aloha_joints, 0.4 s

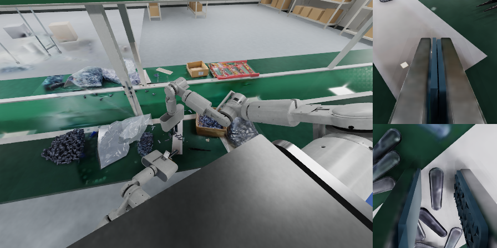R joints -38 93 64 -49 18 98 1, 512 -196 16, 0 0 -100, 34 -94 0, 19. L joints -89 -105 152 -82 4 33 5, 378 -139 15, 38 -80 -47, -91 -42 -1, 0. Torso joints 196. Base. Head -28 52. Camera 54 -29 689, 55 -31 -78, -49 -87 0
[-1.558, -1.839, 2.654, -1.431, 0.063, 0.579, 0.095, 0.00, -0.665, 1.621, 1.126, -0.864, 0.319, 1.717, 0.023, 0.21, 0.196, 0.000, 0.000, 0.000, -0.497, 0.901]

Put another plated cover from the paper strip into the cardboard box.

[-1.557, -1.839, 2.654, -1.432, 0.063, 0.579, 0.095, 0.00, -0.667, 1.621, 1.125, -0.860, 0.318, 1.712, 0.015, 0.01, 0.196, 0.000, 0.000, 0.000, -0.496, 0.900]
